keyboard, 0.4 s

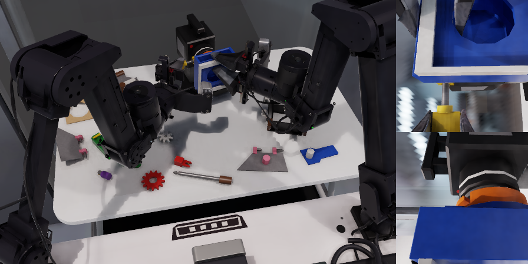R 40 556 680, -84 -1 54, 1 100 2, 27. L -43 559 671, 32 -2 95, -2 100 3, 26. Camera 698, 0 76 65, 100 0 0

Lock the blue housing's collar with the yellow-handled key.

R> x12 L> d9 w4 x11
